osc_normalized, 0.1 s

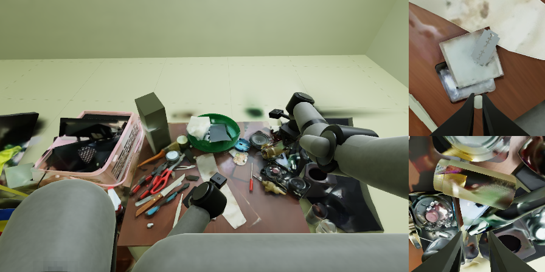R 609 -275 120, 4 3 -100, 65 -76 0, 27. L 351 59 59, 17 -13 -98, -63 -78 -1, 8. Base. Camera 64 58 726, 69 0 -72, 0 -100 0

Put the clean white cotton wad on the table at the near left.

[0.000, 0.000, 0.000, 0.000, 0.000, 0.000, 0.42, -0.012, 0.057, 0.007, -0.013, -0.007, 0.018, 0.90, 0.000, 0.000, 0.000]
